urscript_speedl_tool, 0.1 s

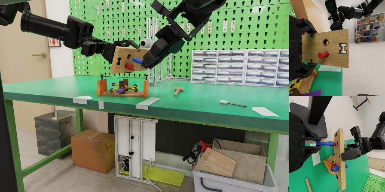R 14 21 701, -65 70 30, 50 9 86, 21. L -33 11 798, 89 33 -30, -29 94 19, 96. Camera 172, 0 19 98, 100 0 0

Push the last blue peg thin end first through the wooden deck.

speedl(in_tool([0.008, 0.000, 0.004, 0.00, 0.00, 0.00]), a=5) # right
rq_move(255) # right
speedl(in_tool([0.000, 0.000, 0.000, 0.00, 0.00, 0.00]), a=5) # left
rq_move(127) # left
